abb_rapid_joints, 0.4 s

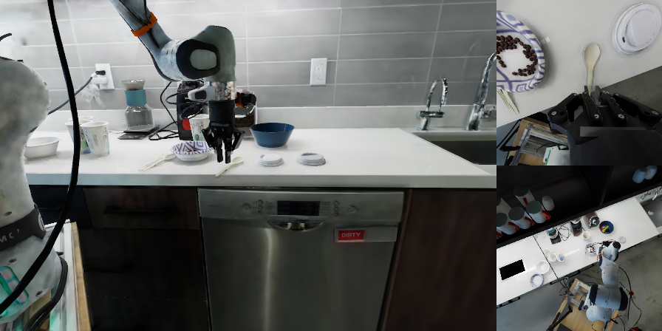R joints 62 12 -48 -134 13 140 156, 494 120 40, -2 -2 -100, 48 -87 0, 24. Camera 141 -564 297, 51 79 -34, 84 -55 -3
MoveAbsJ [62.5,12.5,-48.3,-133.8,12.8,139.7,156.4], vmax, fine, tool0;
g_MoveTo 24.1;

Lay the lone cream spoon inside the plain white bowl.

MoveAbsJ [63.2,15.9,-48.7,-135.1,19.1,144.0,150.7], vmax, fine, tool0;
g_MoveTo 24.0;
